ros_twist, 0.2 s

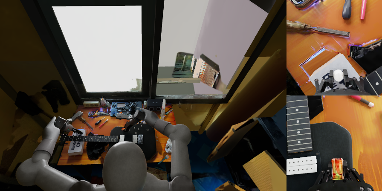R 525 99 74, 5 58 -82, 100 -8 0, 22. L 509 476 76, 30 -18 -94, -50 -87 1, 22. Camera -115 -46 1165, 69 -2 -73, -3 -100 0

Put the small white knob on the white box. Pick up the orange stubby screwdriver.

right_twist: {linear: {x: 0.001, y: -0.001, z: -0.023}, angular: {x: 0.00, y: 0.00, z: 0.00}}
right_gripper: {position: 0.000}
left_twist: {linear: {x: -0.004, y: -0.002, z: -0.022}, angular: {x: 0.00, y: 0.00, z: 0.00}}
left_gripper: {position: 0.000}
